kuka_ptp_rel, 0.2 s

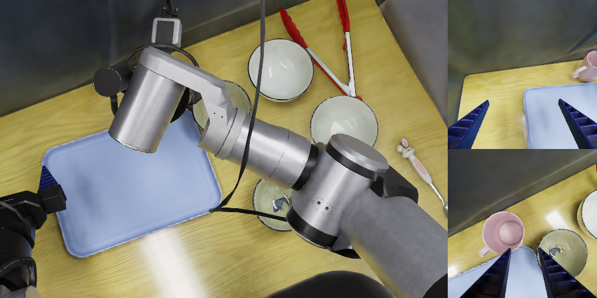R joints -63 -6 31 -66 -9 93 -22, 525 -61 136, 46 -20 -87, -42 -91 -2, 43. L joints -7 9 8 -137 14 83 93, 437 235 223, 80 -9 -60, -12 -99 -2, 103. Camera 167 -5 1014, 23 -10 -97, -38 -93 0

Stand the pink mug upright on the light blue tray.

R: PTP_REL {A1 -0.62, A2 0.34, A3 0.07, A4 5.04, A5 -0.09, A6 -4.36, A7 -0.41}
R: GRIP(41.9)
